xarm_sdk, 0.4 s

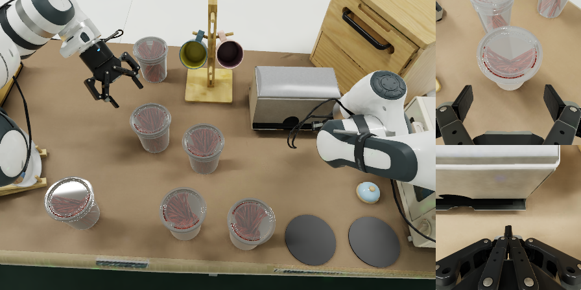R 546 -320 69, 30 1 -95, 4 -100 0, 0. L 582 244 149, -42 -57 -70, -80 60 -1, 88. Camera 2 6 857, 53 -1 -85, 3 -100 4
right.set_servo_cartesian([546.5, -319.8, 69.5, -179.8, -17.6, 2.3])
right.set_gripper_position(4)
left.set_servo_cartesian([582.2, 244.4, 148.9, -179.1, -45.2, -127.5])
left.set_gripper_position(850)

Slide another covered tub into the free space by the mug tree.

right.set_servo_cartesian([546.7, -319.8, 69.4, -179.9, -17.6, 2.3])
right.set_gripper_position(0)
left.set_servo_cartesian([573.6, 233.9, 96.7, -179.2, -45.2, -127.4])
